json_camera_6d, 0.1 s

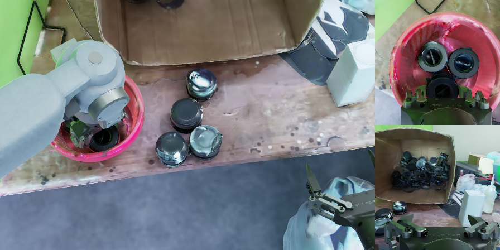R 241 51 878, -21 -73 65, 98 -20 10, 103. L -161 22 1025, -9 30 95, 83 -51 24, 60. Camera 967, 0 -43 -90
{"right": {"position": [0.241, 0.051, 0.878], "rotation": [-0.057, -0.654, -0.754, 0.976, -0.196, 0.096], "gripper": 0.103}, "left": {"position": [-0.161, 0.022, 1.025], "rotation": [-0.553, -0.808, 0.205, 0.828, -0.505, 0.241], "gripper": 0.060}}

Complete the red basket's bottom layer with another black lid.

{"right": {"position": [0.241, 0.051, 0.878], "rotation": [-0.057, -0.654, -0.754, 0.976, -0.196, 0.096], "gripper": 0.103}, "left": {"position": [-0.161, 0.023, 1.026], "rotation": [-0.561, -0.761, 0.327, 0.828, -0.508, 0.238], "gripper": 0.046}}
